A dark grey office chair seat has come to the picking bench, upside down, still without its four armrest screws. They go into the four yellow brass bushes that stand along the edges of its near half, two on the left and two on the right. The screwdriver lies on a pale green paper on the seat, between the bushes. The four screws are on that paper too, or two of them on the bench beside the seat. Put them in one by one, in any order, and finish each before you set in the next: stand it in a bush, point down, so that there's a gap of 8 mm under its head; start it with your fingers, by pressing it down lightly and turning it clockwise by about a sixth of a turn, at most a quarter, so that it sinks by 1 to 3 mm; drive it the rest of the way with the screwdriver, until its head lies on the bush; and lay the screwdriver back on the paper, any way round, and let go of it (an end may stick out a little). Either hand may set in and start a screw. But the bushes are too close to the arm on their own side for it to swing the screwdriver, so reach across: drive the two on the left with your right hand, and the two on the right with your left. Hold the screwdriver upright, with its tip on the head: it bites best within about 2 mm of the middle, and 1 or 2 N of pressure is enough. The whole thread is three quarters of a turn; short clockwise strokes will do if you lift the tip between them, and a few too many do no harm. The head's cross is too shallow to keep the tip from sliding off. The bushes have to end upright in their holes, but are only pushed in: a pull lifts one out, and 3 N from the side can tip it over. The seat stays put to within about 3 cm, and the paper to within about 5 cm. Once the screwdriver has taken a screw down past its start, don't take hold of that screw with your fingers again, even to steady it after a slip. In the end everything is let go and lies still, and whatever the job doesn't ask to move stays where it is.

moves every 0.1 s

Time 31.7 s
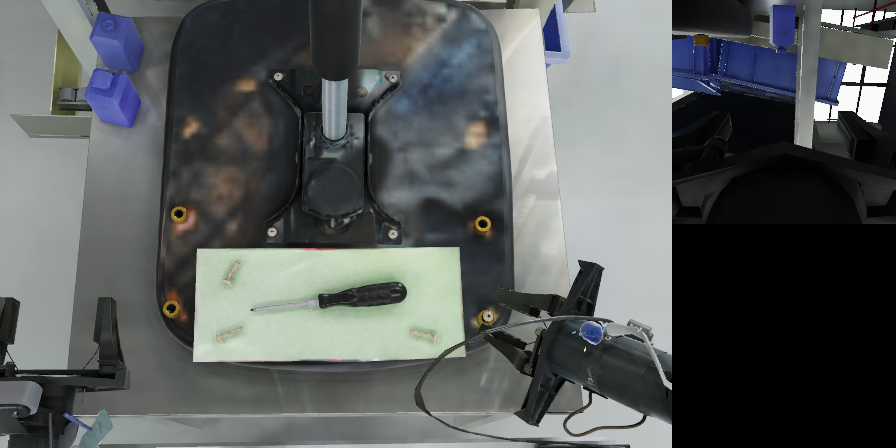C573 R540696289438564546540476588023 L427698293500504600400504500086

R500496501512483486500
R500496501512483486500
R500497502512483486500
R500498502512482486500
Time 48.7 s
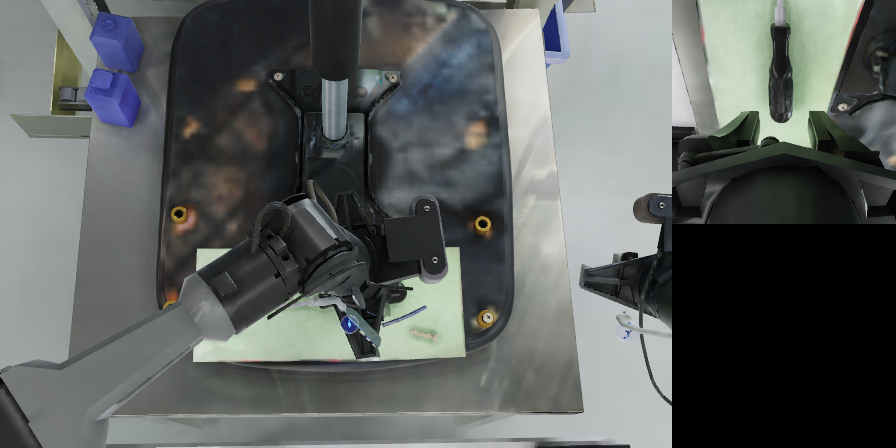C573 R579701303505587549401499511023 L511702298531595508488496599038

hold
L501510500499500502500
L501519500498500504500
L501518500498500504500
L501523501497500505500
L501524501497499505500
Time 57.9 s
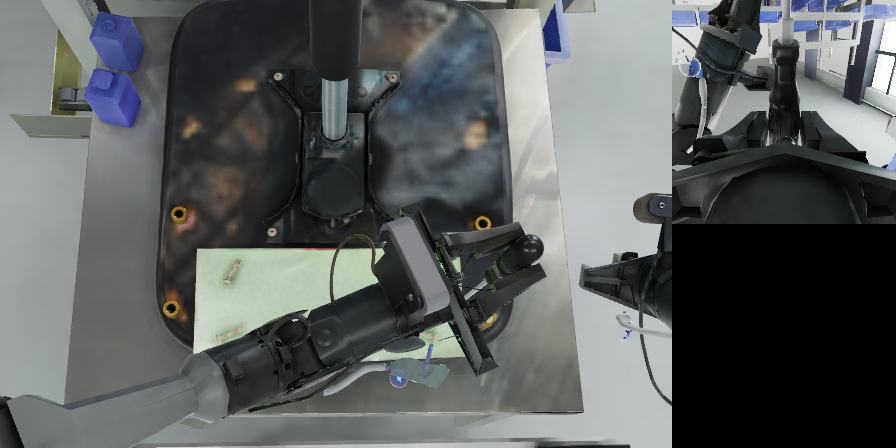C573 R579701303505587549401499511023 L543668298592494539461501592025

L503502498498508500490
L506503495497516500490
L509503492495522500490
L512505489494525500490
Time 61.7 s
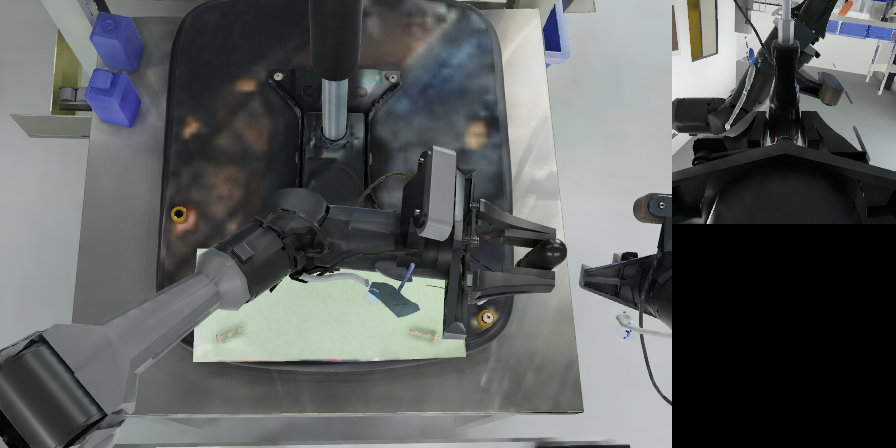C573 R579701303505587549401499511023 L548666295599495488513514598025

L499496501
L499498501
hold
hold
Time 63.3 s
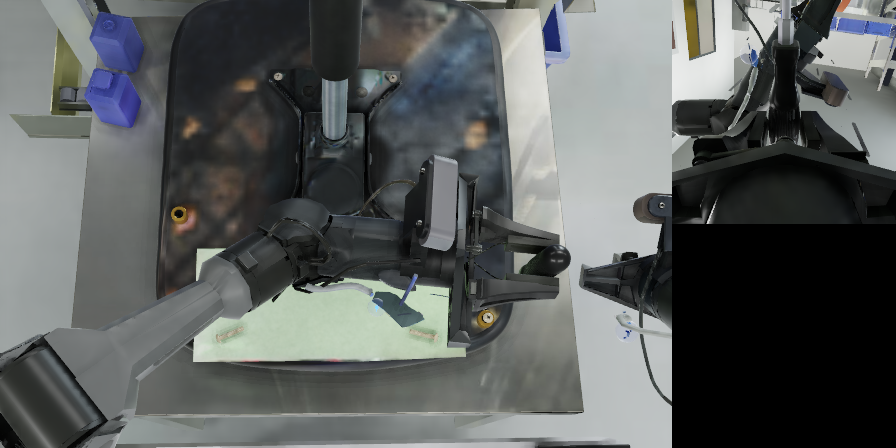C573 R579701303505587549401499511023 L549667294599494489512513599025

L504511497
L504509497
L503509497
L503509497
L503509497
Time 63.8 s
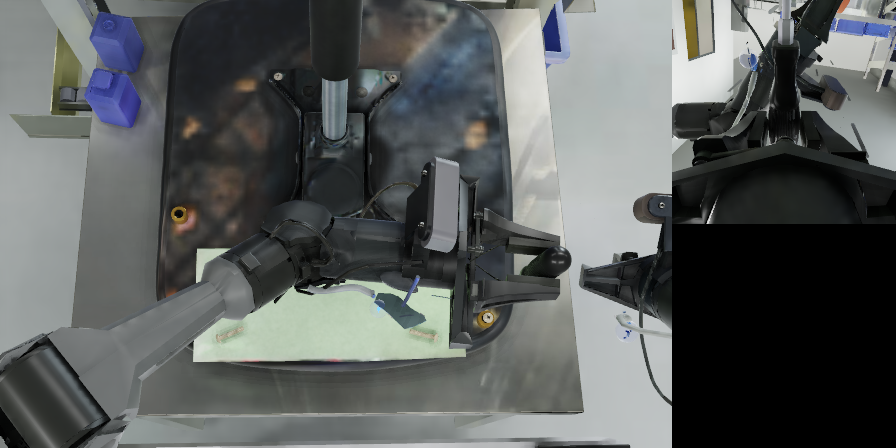C573 R579701303505587549401499511023 L549668294599494489511513599025

L502507497
L501504498
L501501498
hold
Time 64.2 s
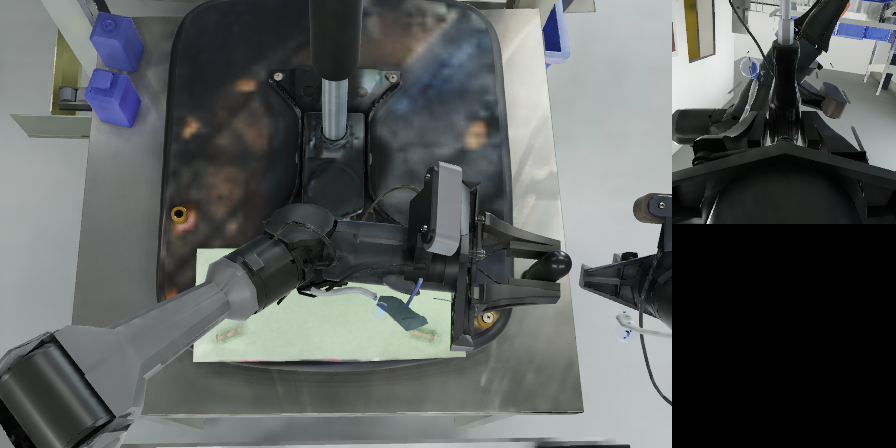C573 R579701303505587549401499511023 L550670293599495489512514598025

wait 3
L492499501499494500490
L484499503499488500490
L483497504499483499490
L486492505499480498490
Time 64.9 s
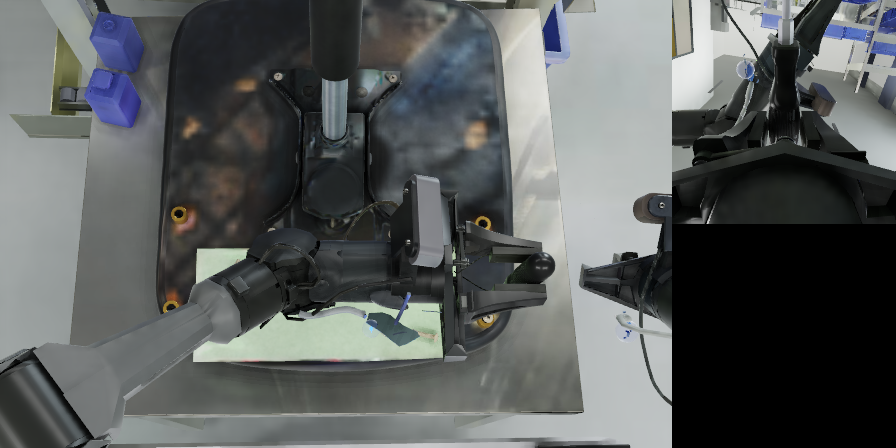C573 R579701303505587549401499511023 L546671294600495502499516599025

L491489505499479498490
L494489505499479499490
L494489506499480500490
L494490506499481500490
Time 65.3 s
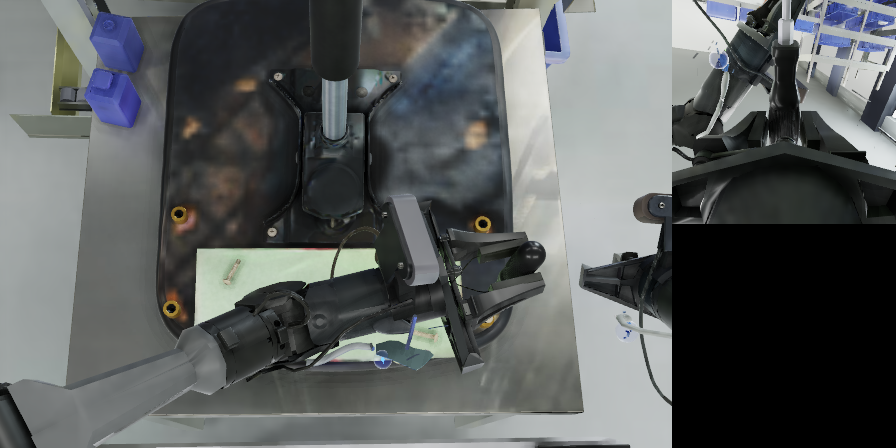C573 R579701303505587549401499511023 L544670296596496527475520595025

L495491504501488500490
L496494501502493500490
L497497498503497500490
L498498495504499499490
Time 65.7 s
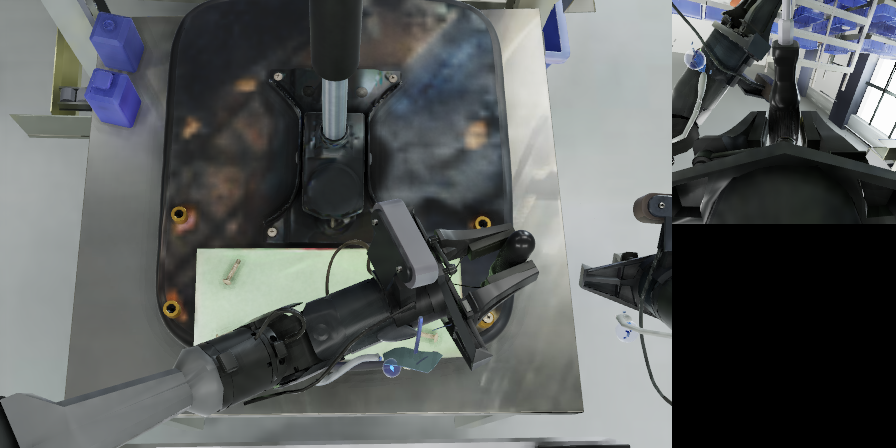C573 R579701303505587549401499511023 L542671299592500538463523590025

L499498495504500499490
L500495494505501499490
L501491494506502498490
L501490493506503498490
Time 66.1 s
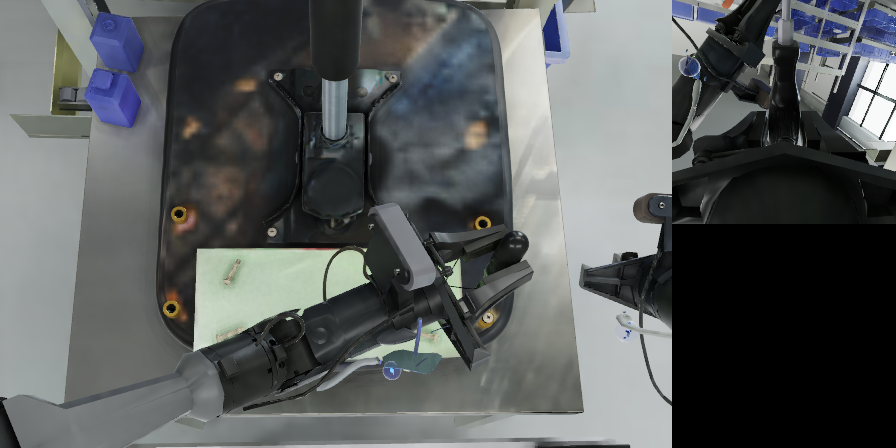C573 R579701303505587549401499511023 L541673299591501541460524588025

L502489492506503498490
L502489492506504498490
L502489492507504498490
L502489493506503498490
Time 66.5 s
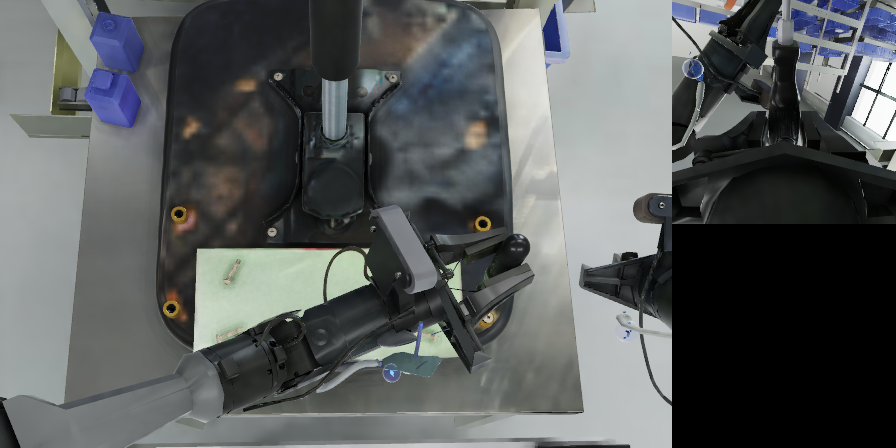C573 R579701303505587549401499511023 L542673298592501540461522590025

L501490495504502498490
L500492498503501498490
L501495499
L501497499
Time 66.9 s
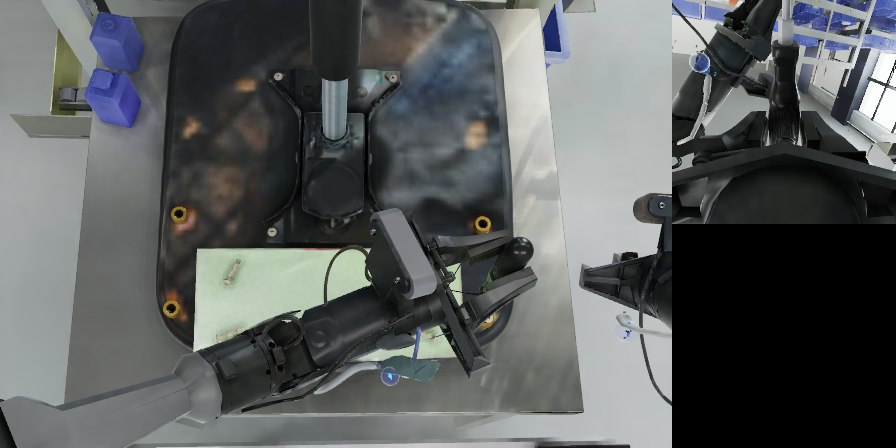C573 R579701303505587549401499511023 L542671297592498538463520591025

hold
hold
hold
L500495501499499502490
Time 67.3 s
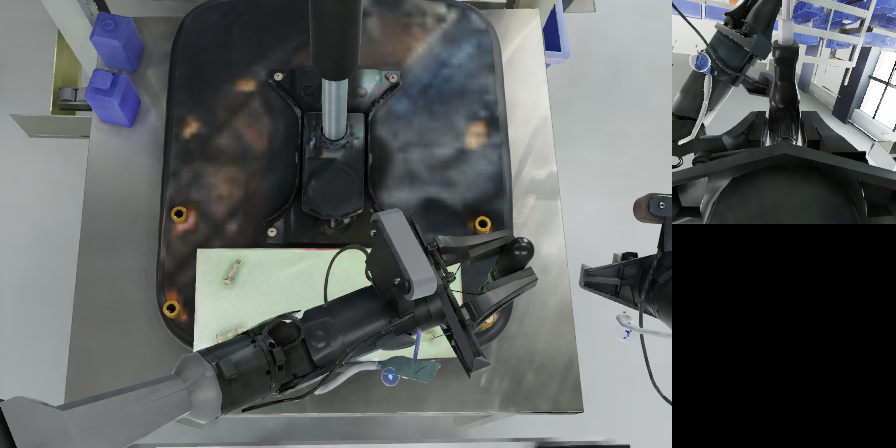C573 R579701303505587549401499511023 L542670297592498538463519591025

L499490502499499505490
L497500504498498510490
L495514505496497513490
L494526506495496515490
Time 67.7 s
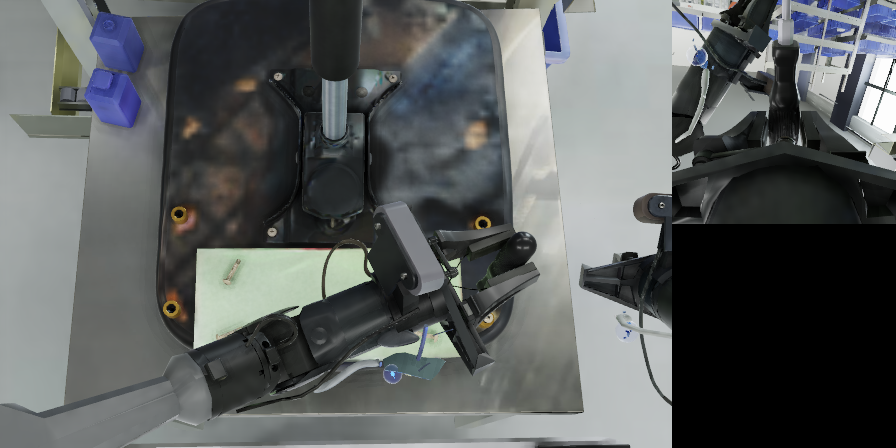C573 R579701303505587549401499511023 L541669298592505539460517590025

L493531507495496516490
L492531507495496518490
L490529507495495520490
L487530507494495523490
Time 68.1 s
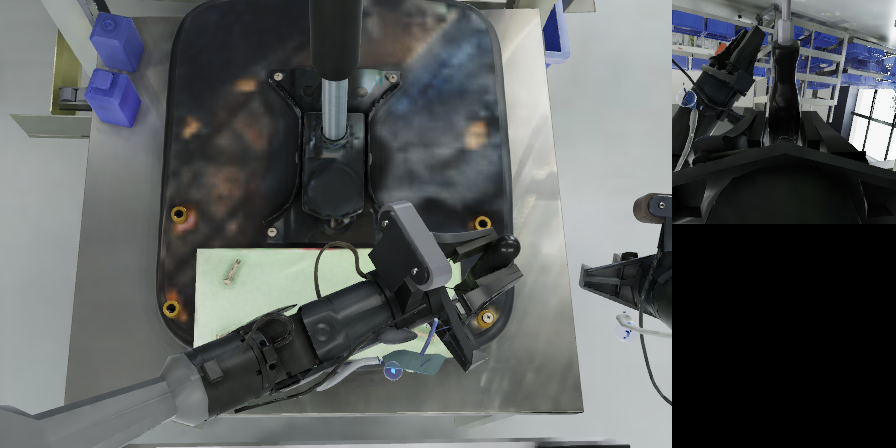C573 R579701303505587549401499511023 L539677299588521542455514588025

L485531507494496524490
L484533506492497525490
L482534506492497525490
L483527506492498523490
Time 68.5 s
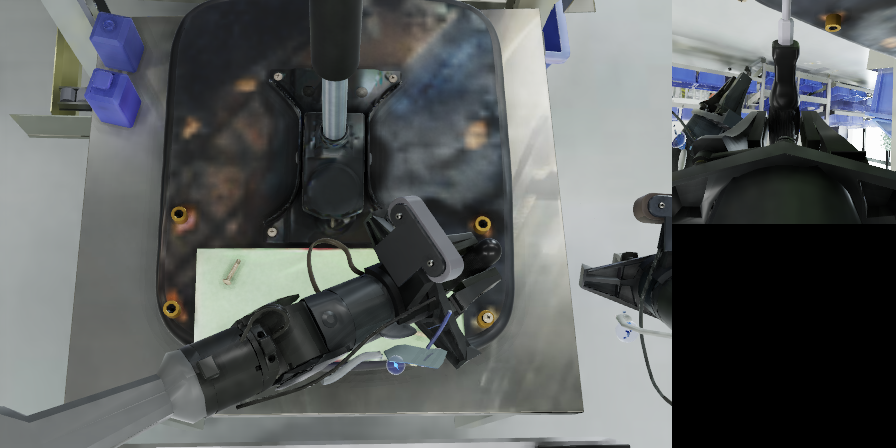C573 R579701303505587549401499511023 L535684300578545542449507586025

L483521506493498522490
L481526506492499523490
L479535506490500525490
L476543505488501527490
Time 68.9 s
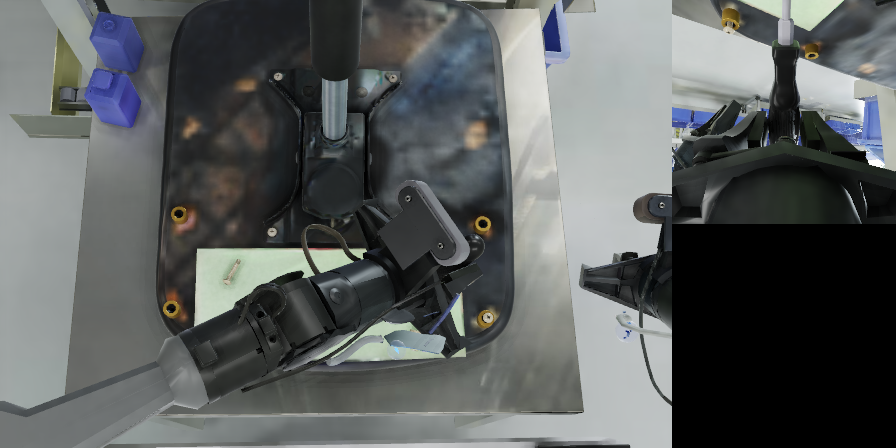C573 R579701303505587549401499511023 L530687302568562539448503586025

L474546504487501528490
L472545502487502528490
L471544500486502528490
L476535498489501521490
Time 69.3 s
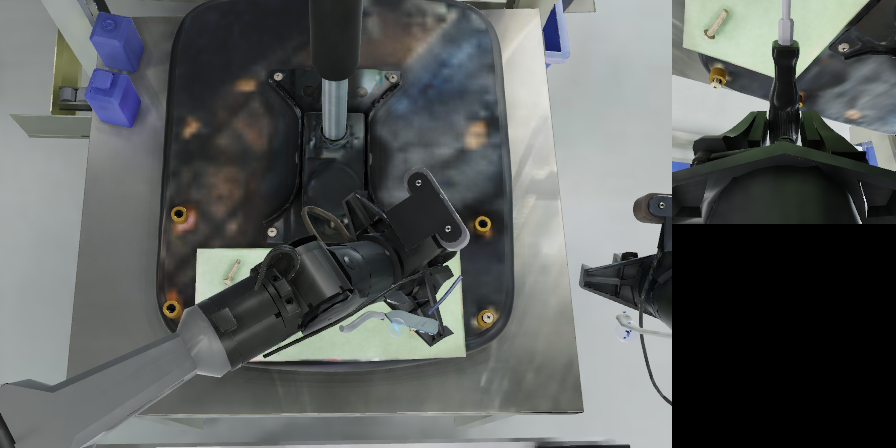C573 R579701303505587549401499511023 L525695304554578532450500587025

L476533497489501519490
L477531496489501518490
L477530495489502518490
L478529494489502517490
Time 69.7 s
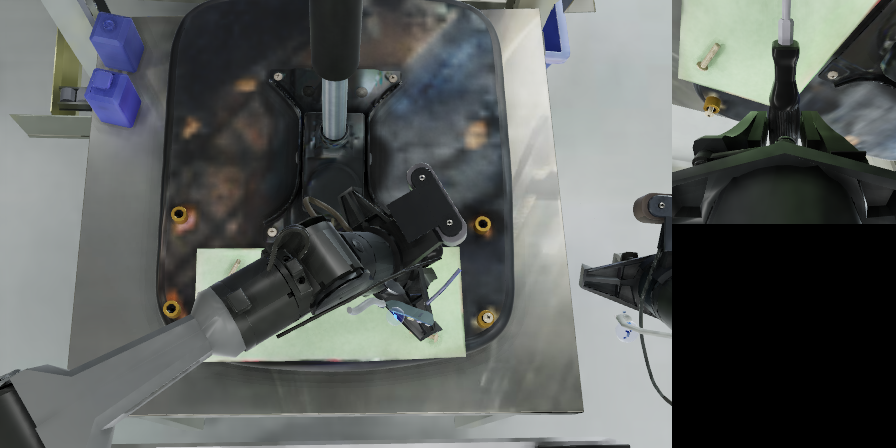C573 R579701303505587549401499511023 L521701304544587525452499588025

L480527493491501514490
L482526493492500512490
L483525493492500511490
L483526492492500511490
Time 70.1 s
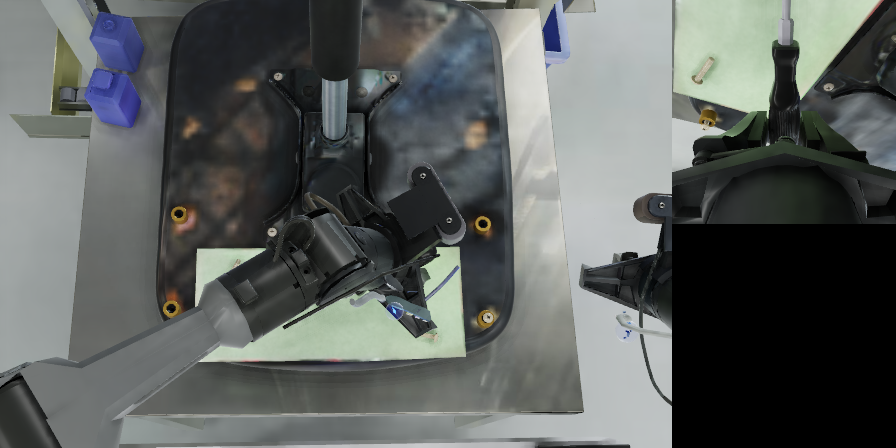C573 R579701303505587549401499511023 L520703305541588523453498588025

L482527491492500511490
L482526491492499511490
L482524491492499510490
L483522491492499510490
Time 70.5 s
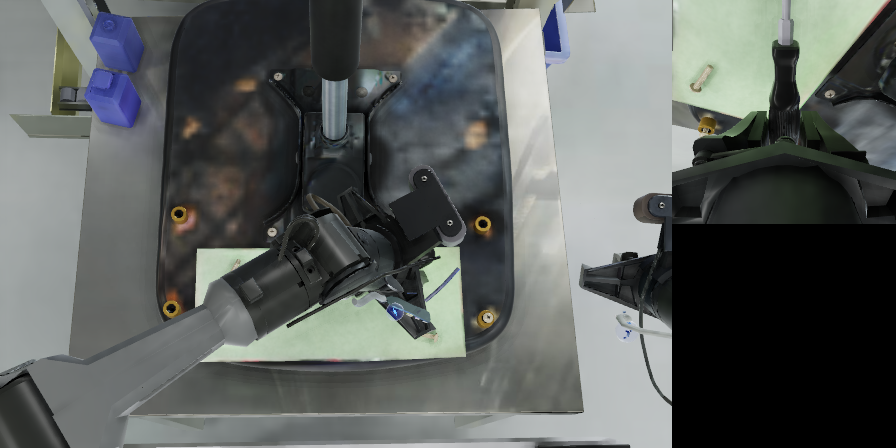C573 R579701303505587549401499511023 L520705305539589522454498589025

L483520491493499509490
L483520491493499509490
L483519491493499509490
L484518491493499509490
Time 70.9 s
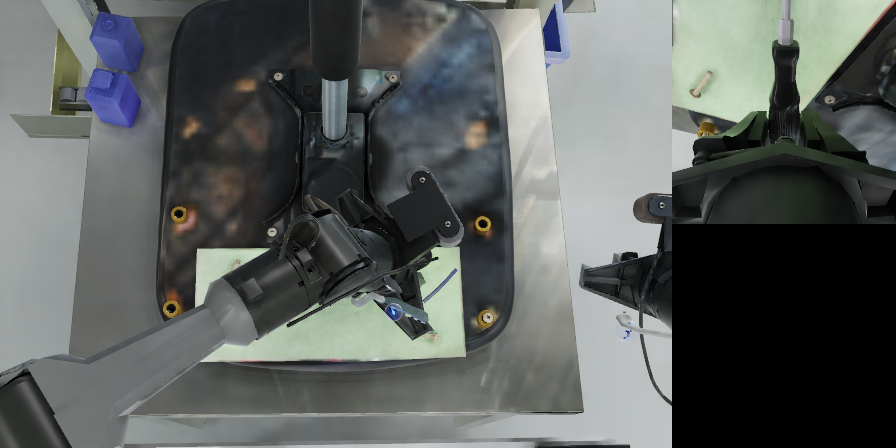C573 R579701303505587549401499511023 L519706304537590521454499589025

L486516492494499508490
L489512493495500506490
L493507495497500504490
L496503498
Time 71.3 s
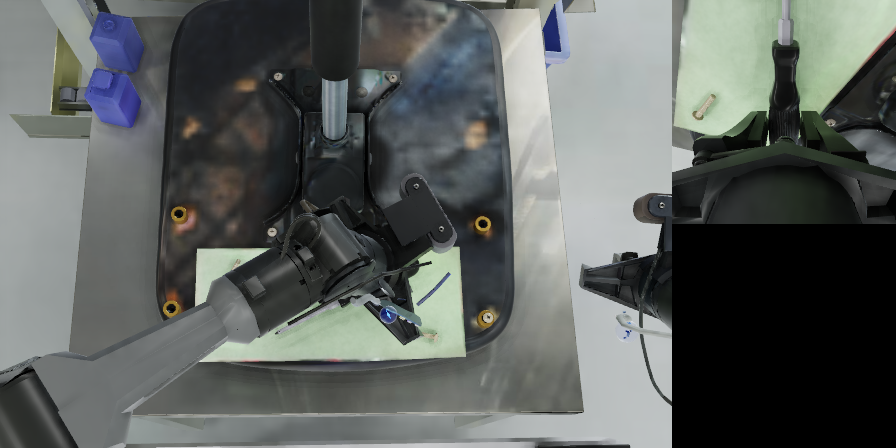C573 R579701303505587549401499511023 L516710303532593517453500589025

L499501499
hold
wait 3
L500502501
L500505502
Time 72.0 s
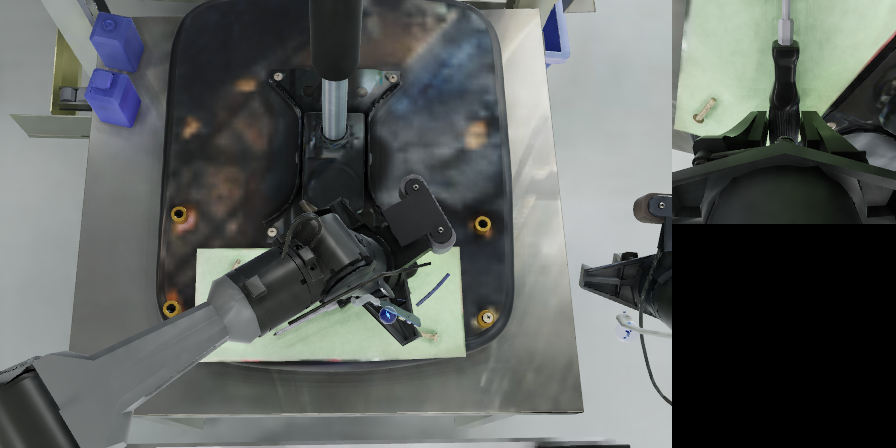C573 R579701303505587549401499511023 L515710302531594516454500589025

L500507502
L501508502
L502507503
L503506503
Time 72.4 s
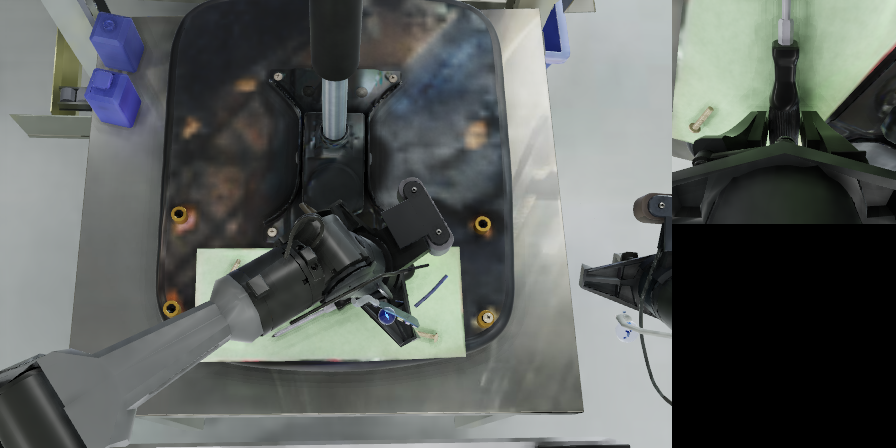C573 R579701303505587549401499511023 L515713302530594516453500588025

L503505503
L503503502501500498514
L503501502501500498514
L503500501501500498511
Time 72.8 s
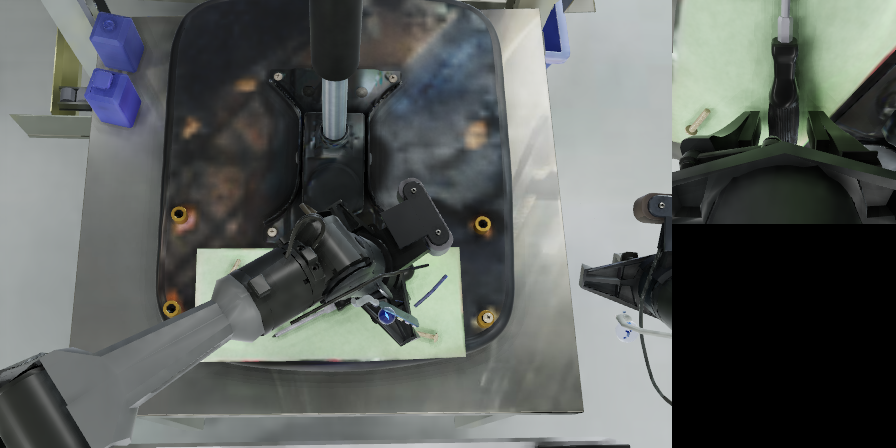C573 R579701303505587549401499511023 L515713303531594516453500588037

L502500501
hold
hold
hold
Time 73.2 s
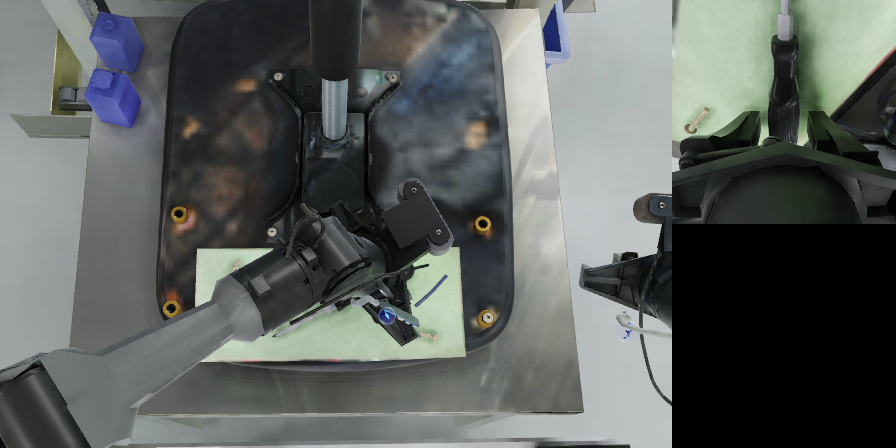C573 R579701303505587549401499511023 L516714303532593516453500588037

hold
hold
hold
L498502499498501505500
L497504498496501510500
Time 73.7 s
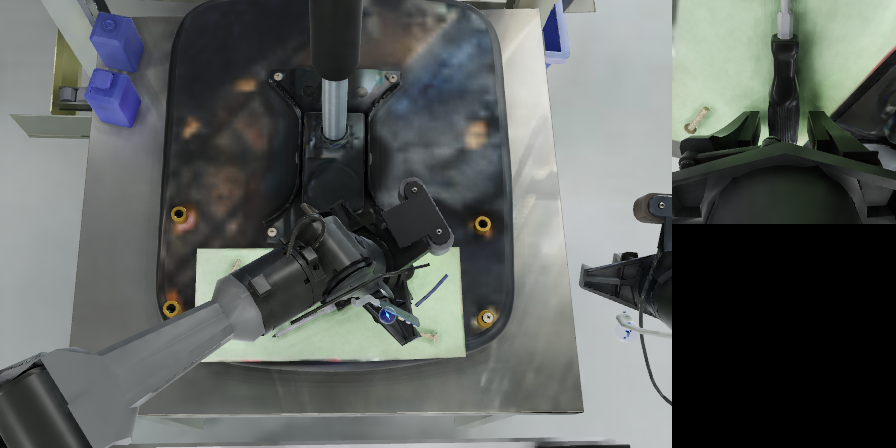C573 R579701303505587549401499511023 L516714303532593516453500588037

L495505498494502513500
L493507498494502513500
L494505497496501510500
L494504497498501507500
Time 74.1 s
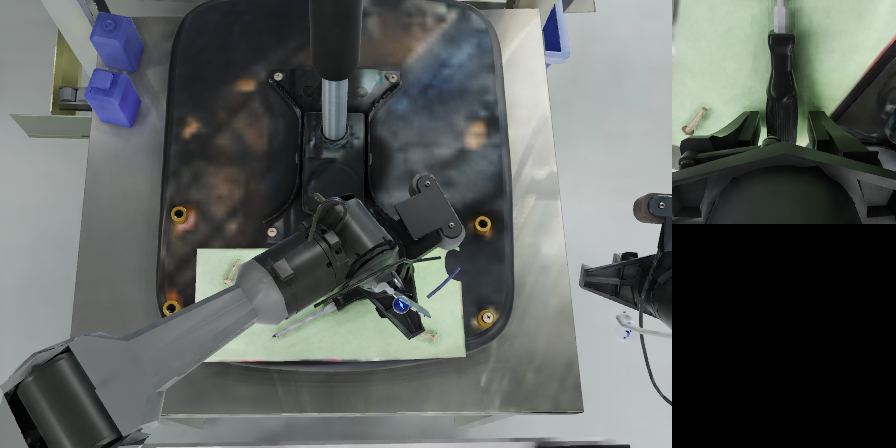C573 R579701303505587549401499511023 L516714303523597511454501589037

L494504497499501505500
L495504497499501504500
L495503497499501504500
L495503497499501504500
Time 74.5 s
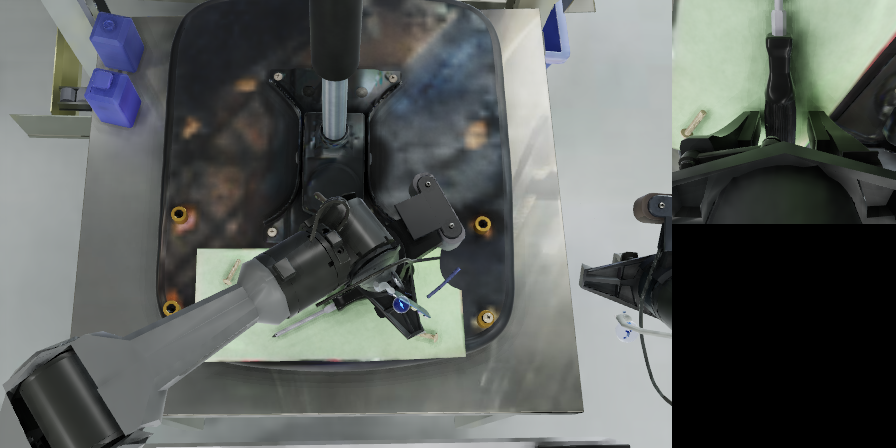C573 R579701303505587549401499511023 L515714303522597511455500589037

L496503497499500503500
L498503498
L499502499
L499502499
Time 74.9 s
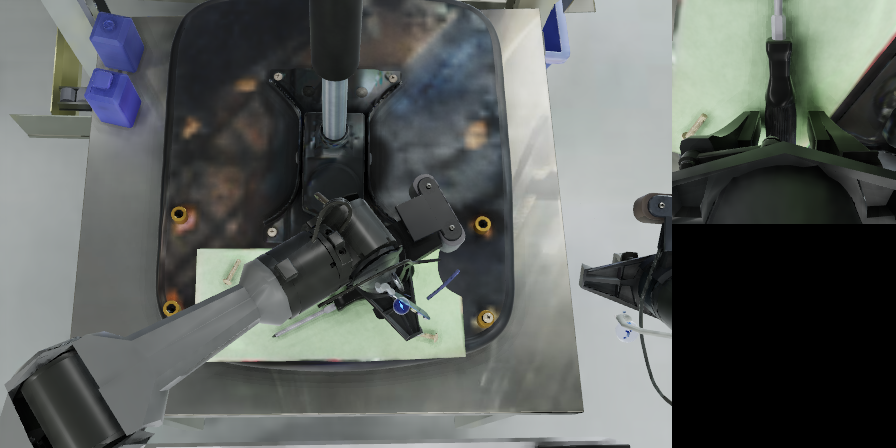C573 R579701303505587549401499511023 L515715303520597510455500589037

L499502499
L499502499
hold
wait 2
L499501499
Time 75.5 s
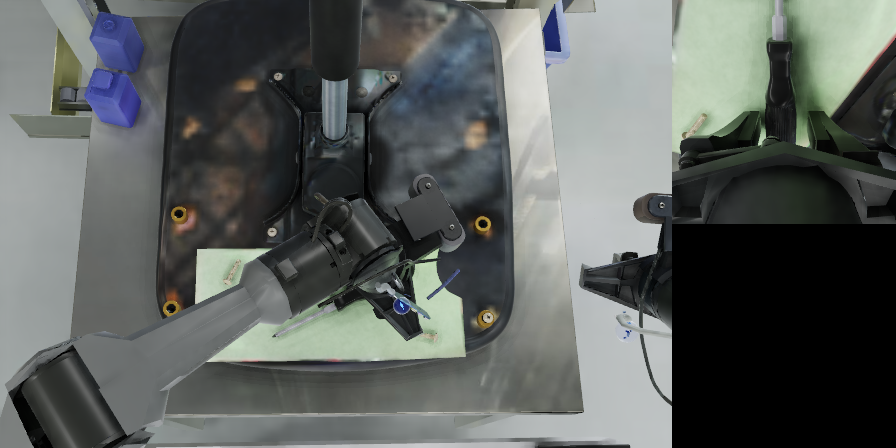C573 R579701303505587549401499511023 L515715303520597510455500589037

L499501499500500500462
L499501499500500500462
L499501501500500500475
L499501501500500500475
L499500500500500500475
L499500500
L499501500
L499500501
hold
L500488501501500499490
L501475501502500497490
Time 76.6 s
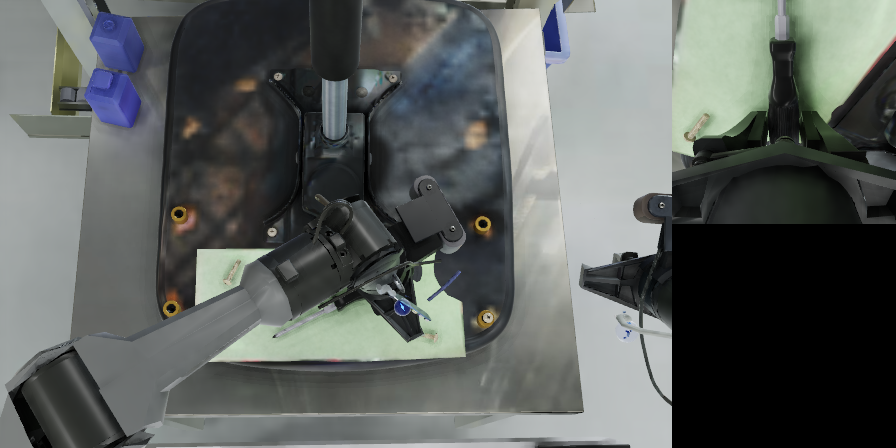C573 R579701303505587549401499511023 L515715302520598510455500589025

L505460502506500491490
L511445504510500484490
L520435507515500477490
L525434507517500474490
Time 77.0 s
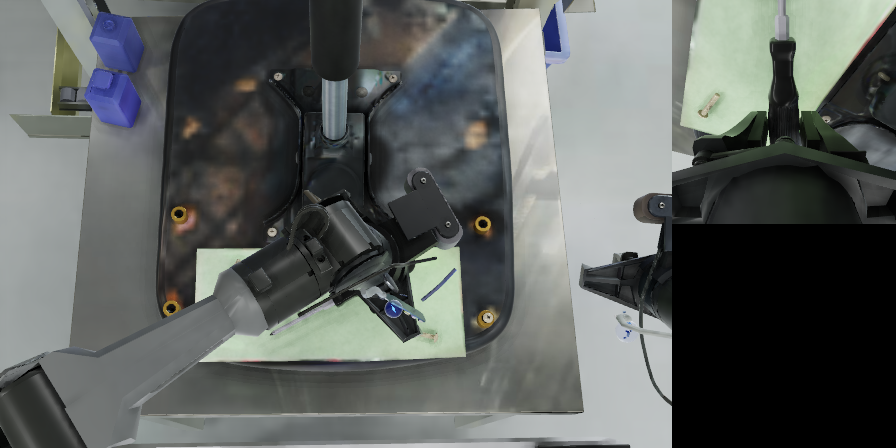C573 R579701303505587549401499511023 L515704302528595516455498589025

L529439506518500473490
L530442505518500472490
L531444505518500471490
L532443506518500470490
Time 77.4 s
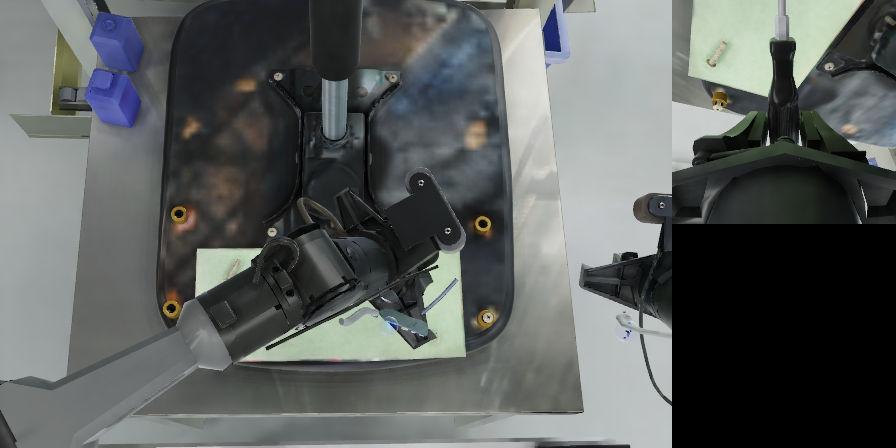C573 R579701303505587549401499511023 L521694302546584529454495589025

L533443505518500469490
L533441505518501468490
L533441504518502467490
L532440503518502466490
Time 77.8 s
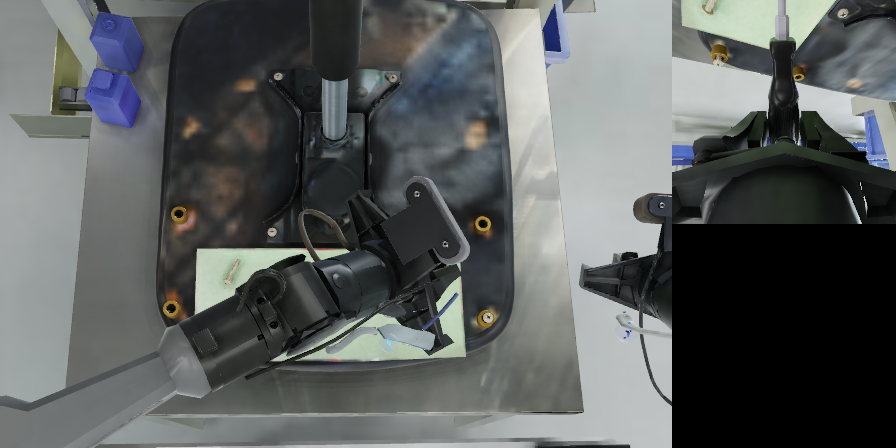C573 R579701303505587549401499511023 L527688303563568538453493588025

L529449501516502468490
L526457500515503469490
L526454498515504468490
L527447497516505466490
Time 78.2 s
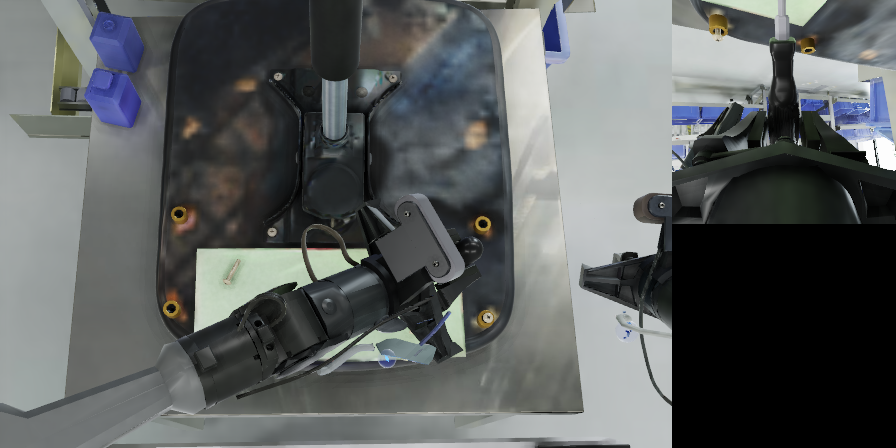C573 R579701303505587549401499511023 L532688302575551543454494588025

L526437496515504466490
L523433496513504467490
L519433496512504469490
L518434495511504470490
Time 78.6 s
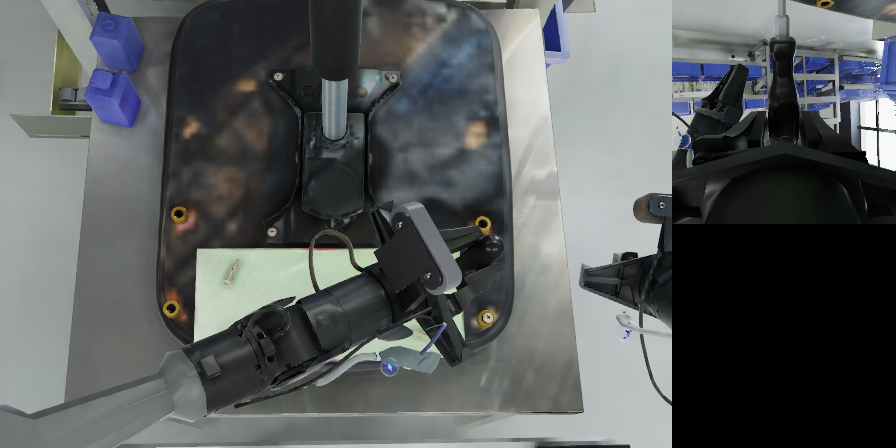C573 R579701303505587549401499511023 L537681301584532544455496589025

L517439493512505469490
L516445491511505469490
L514451491510505471490
L511457492508505474490
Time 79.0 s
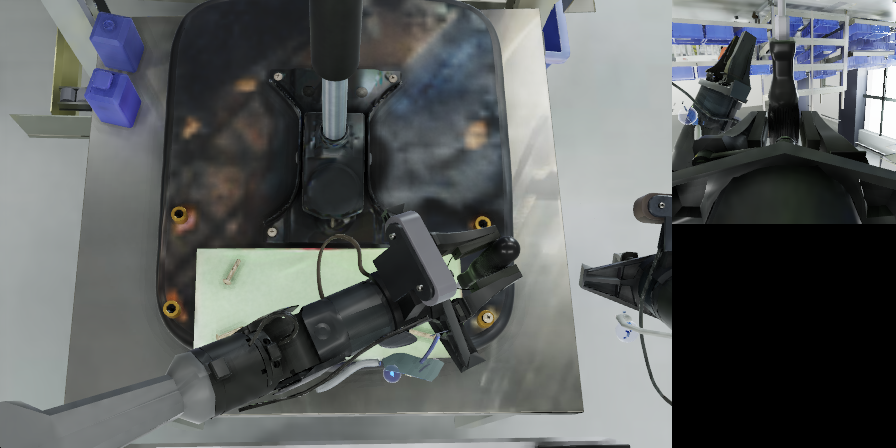C573 R579701303505587549401499511023 L540678300589516542457498590025

L509460493507504476490
L507461494507504478490
L506460495508503479490
L505458496507502481490
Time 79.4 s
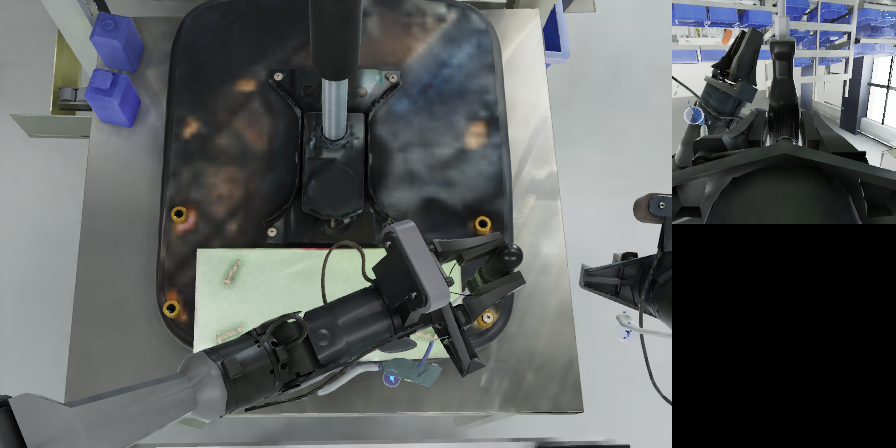C573 R579701303505587549401499511023 L541680299591509541459501591025

L504456497507502483490
L503456497507502484490
L503456497506501485490
L503456497506501485490
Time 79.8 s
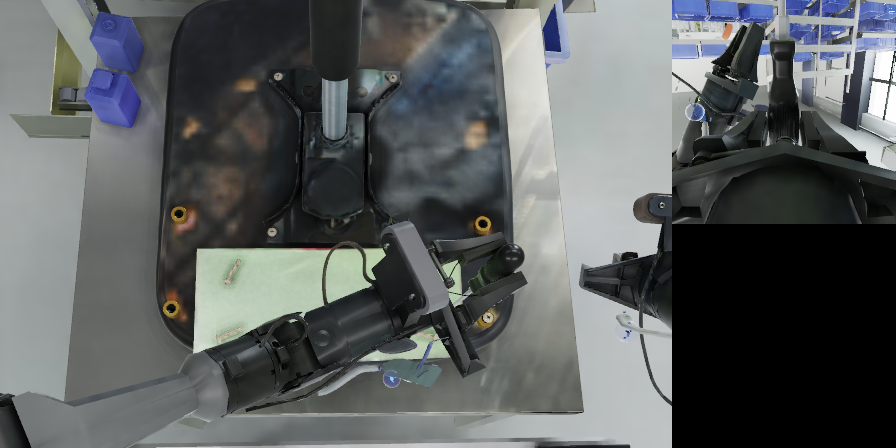C573 R579701303505587549401499511023 L542678299591507540460501591025

L503460498506501486490
L502465498505501487490
L500474498504501490490
L499484498502500494490
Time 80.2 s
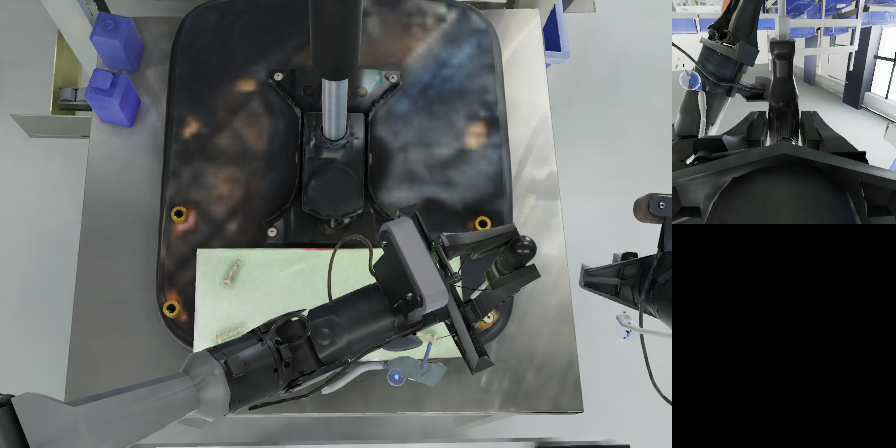C573 R579701303505587549401499511023 L543671299592496540460501592025

L499492499
L499496500
L499497500
L499498500
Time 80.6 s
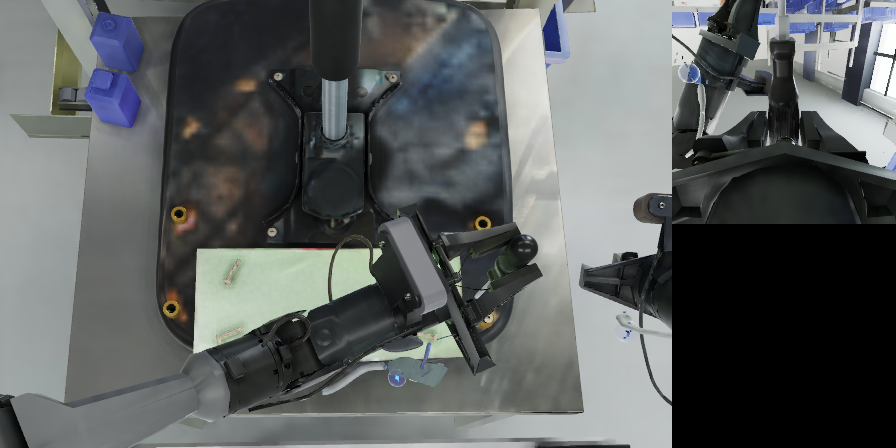C573 R579701303505587549401499511023 L543670298592494540460501592025

hold
hold
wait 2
L503499497499508500490
L505497494498516499490
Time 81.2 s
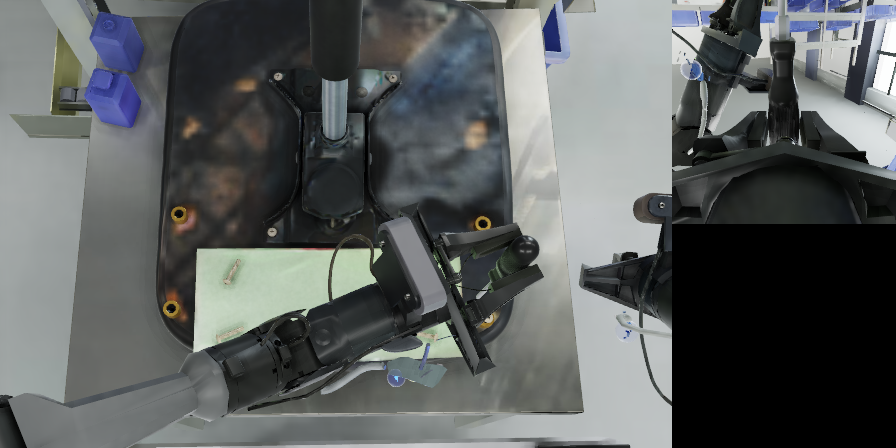C573 R579701303505587549401499511023 L543668298593493536464502593025

L507496492497522499490
L507499492496525499490
L506505495496517501490
L506508496495516502490
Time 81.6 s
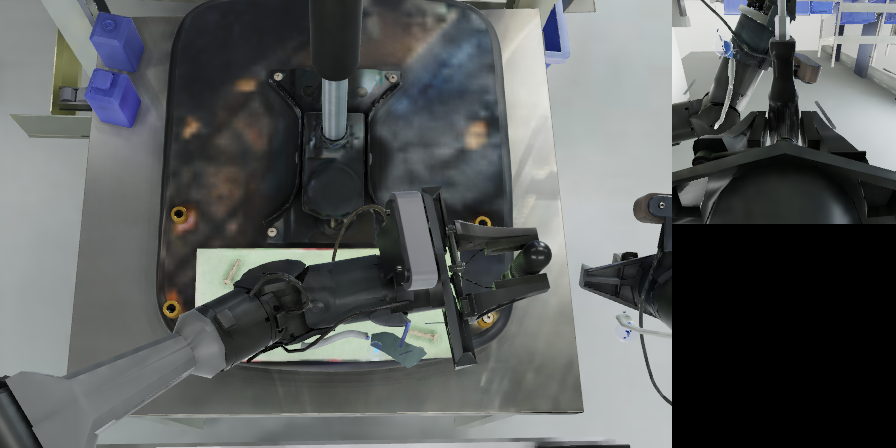C573 R579701303505587549401499511023 L545664294599490513487502599025

L506508499495516502490
L505507501494513502490
L505507503493513502490
L506506505493514502490
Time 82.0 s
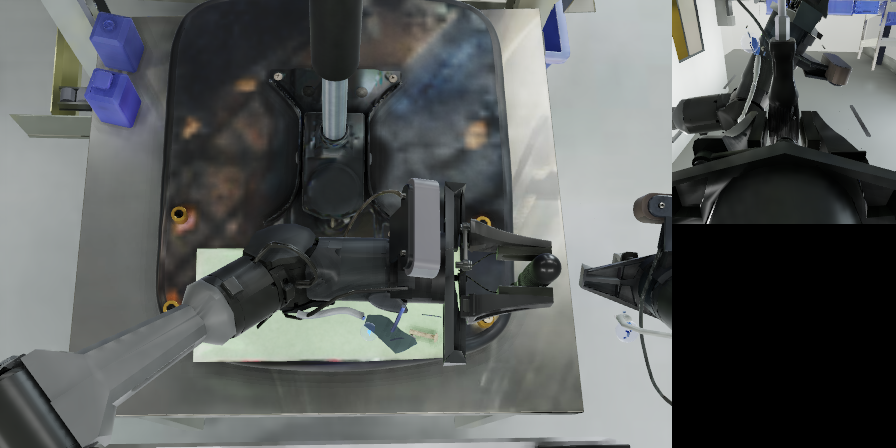C573 R579701303505587549401499511023 L546663291599489493508503600025

L505506507492510501490
L503508509493504502490
L502508513493498502490
L503507516494495502490
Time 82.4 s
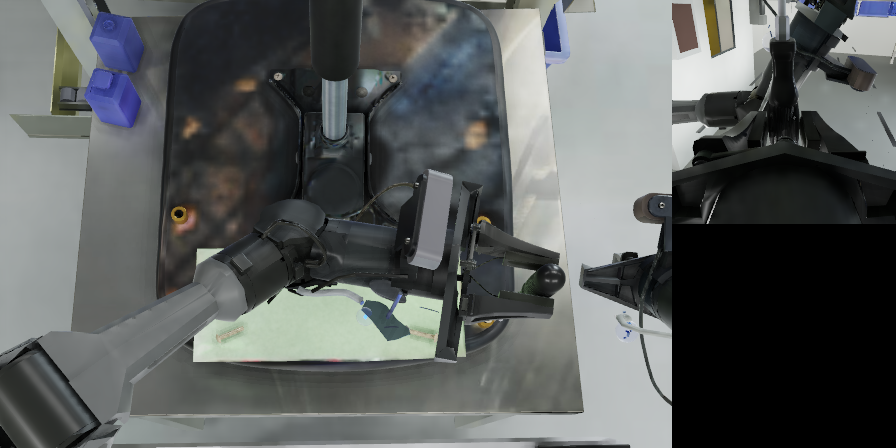C573 R579701303505587549401499511023 L547664289598489481519504598025

L503507517494494502490
L504507518494493502490
L503506516494493502490
L502504513496494501490
